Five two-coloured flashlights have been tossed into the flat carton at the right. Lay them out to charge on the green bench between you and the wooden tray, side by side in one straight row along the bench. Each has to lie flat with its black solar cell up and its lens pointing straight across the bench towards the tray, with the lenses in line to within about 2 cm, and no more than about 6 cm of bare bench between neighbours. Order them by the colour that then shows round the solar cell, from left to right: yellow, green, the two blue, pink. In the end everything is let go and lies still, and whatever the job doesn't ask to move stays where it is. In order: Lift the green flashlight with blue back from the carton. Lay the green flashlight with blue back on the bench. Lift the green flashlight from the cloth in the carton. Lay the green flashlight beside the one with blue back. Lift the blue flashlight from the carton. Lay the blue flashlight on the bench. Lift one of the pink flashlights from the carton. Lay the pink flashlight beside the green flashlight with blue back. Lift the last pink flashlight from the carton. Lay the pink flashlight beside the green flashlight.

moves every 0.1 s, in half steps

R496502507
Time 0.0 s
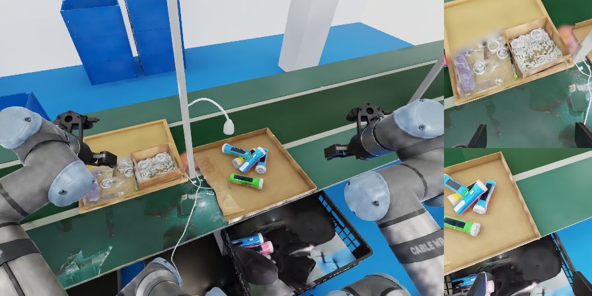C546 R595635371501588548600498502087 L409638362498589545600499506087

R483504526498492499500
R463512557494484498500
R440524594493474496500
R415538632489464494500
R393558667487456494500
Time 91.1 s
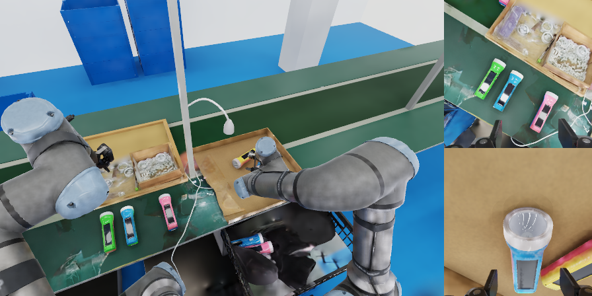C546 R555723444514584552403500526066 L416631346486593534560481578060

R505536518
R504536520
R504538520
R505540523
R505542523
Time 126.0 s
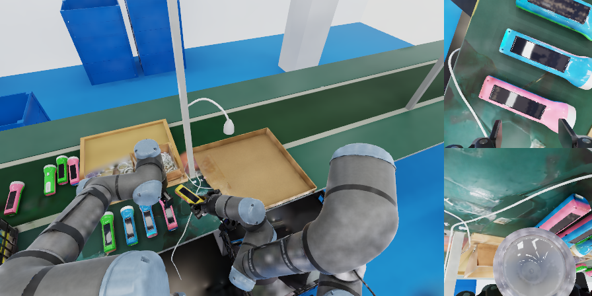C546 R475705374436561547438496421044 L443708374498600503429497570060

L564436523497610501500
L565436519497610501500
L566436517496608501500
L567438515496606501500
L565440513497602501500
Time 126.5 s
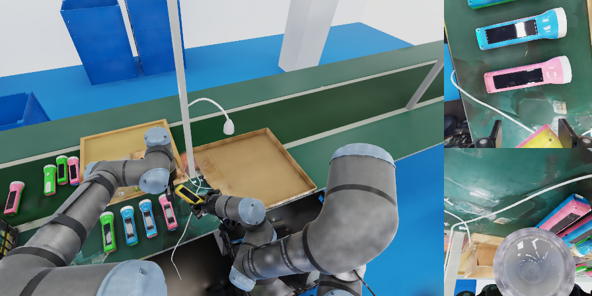C546 R475705374436561547438496421044 L454698377499600502483498599060

L562442510497598501500
L561444507497592501500
L558446504498588499500
L554450503498580499500
L548452501498574499500
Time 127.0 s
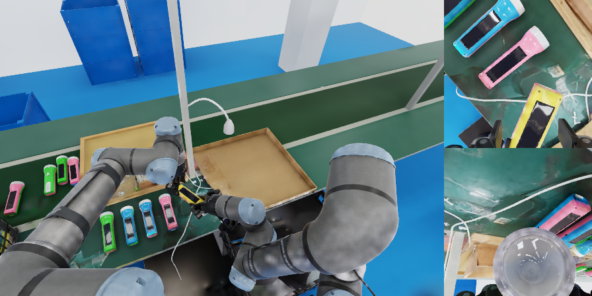C546 R475705374436561547438496421044 L463690378500600501530499595060

L544458500498566499500
L538462500498558499500
L532468498498548499500
L526474498500538500500
L520482498500528500500
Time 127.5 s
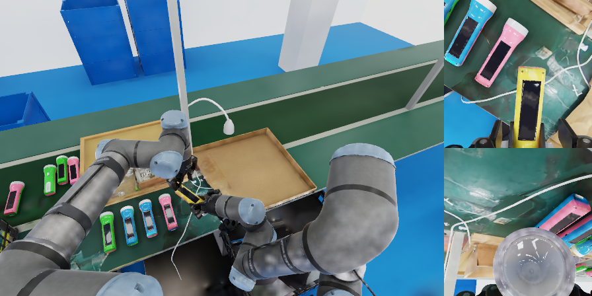C546 R475705374436561547438496421044 L468685378500600500556500583060

L513488500500518500500
L508492501500510500500
L504496501
hold
hold
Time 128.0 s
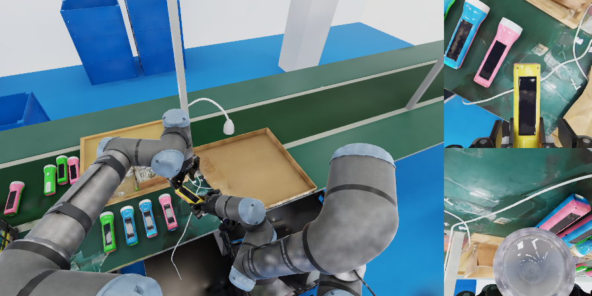C546 R475705374436561547438496421044 L469684378500600500561500579060

hold
L499510502500500500506
L499522502498500499506
L499534504498500499506
L499544502498500499506
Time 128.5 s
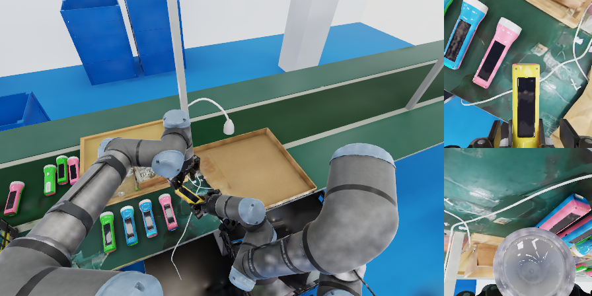C546 R475705374436561547438496421044 L469686379500600500561500579064

L497542501
L497544501497500501500
L497546503
L497548503496500501500
L497550503
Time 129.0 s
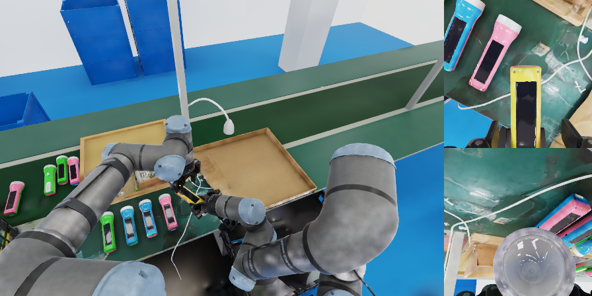C546 R475705374436561547438496421044 L469692379500600498561501579066

L497544501
L497544501
L498546499
L496548499
L497550497
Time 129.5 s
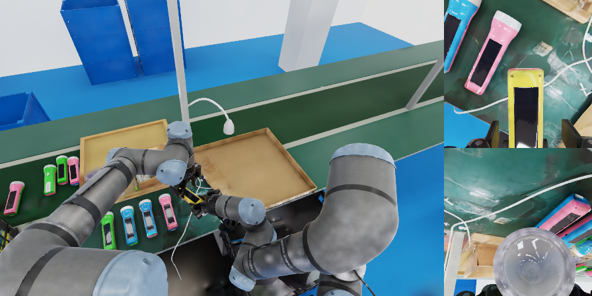C546 R475705374436561547438496421044 L469698379500600497562502579066

L497552497
L499548497
L499540497498500499460
L499532497498500499460
L499522497498500499460
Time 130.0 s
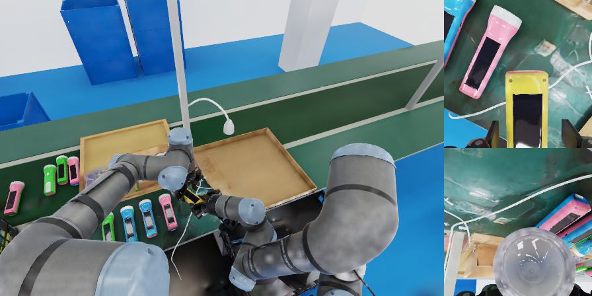C546 R475705374436561547438496421044 L469705379500600497562502579061

L499514497
L499510497500498500460
L499506497500498500460
L498504499500498500460
L498502499500500500460
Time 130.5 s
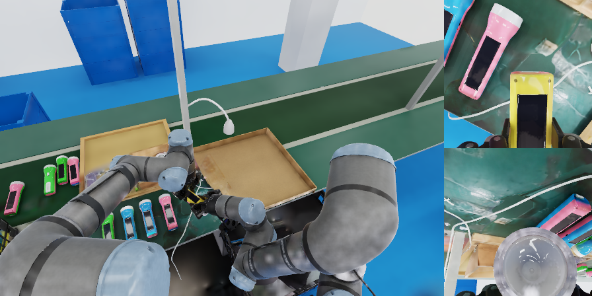C546 R475705374436561547438496422044 L469706379500600497562503579041

R498496499500500500523 L498498499
R498492499500500500523 L498496499
R498492499500500500523 L498496499
R498494499500500500523 L498496499
R500496500500500500517 L498496499
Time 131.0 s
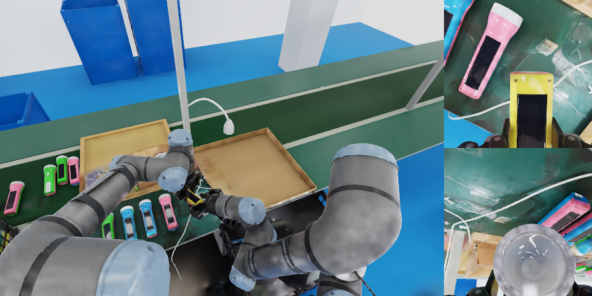C546 R475705373436561547438496421065 L469706379500600496562503578041

L497496501
R500488500 L494488504
R502476501 L489482509
R503464499 L486478512
R503458499 L483474513
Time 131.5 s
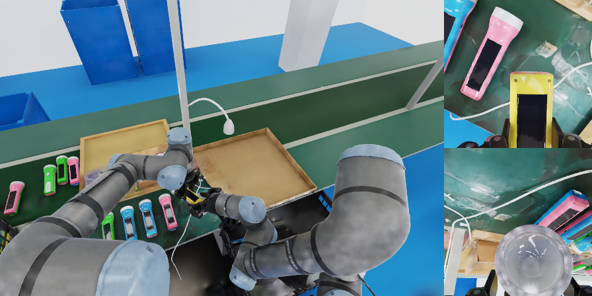C546 R475702373436561547438496421066 L468704380500600497562503579041

R503454499 L481474515
R503462499 L484478512
R503462499 L484478512
R503460499 L484478512
R503458499 L483476513
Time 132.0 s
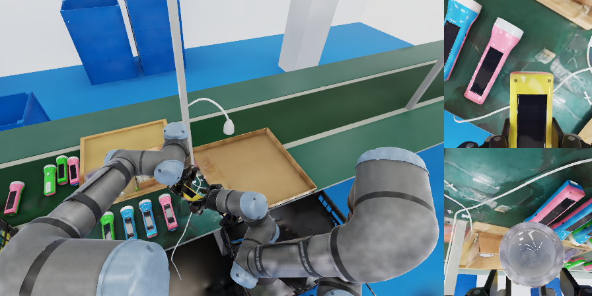C546 R476697373436561547438496421066 L466701381500600497562503579041

R503454499 L481474513
R503452499 L481472515
R503462499 L486478512
R503474499 L489484507
R501484498 L494490504
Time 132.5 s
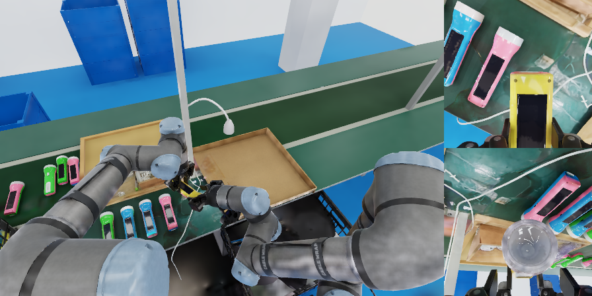C546 R476690373436561547438496421066 L463697383500600497562503579041

R500492500 L497496503
hold
hold
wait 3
L496502501500496500490
L481504500500488500490
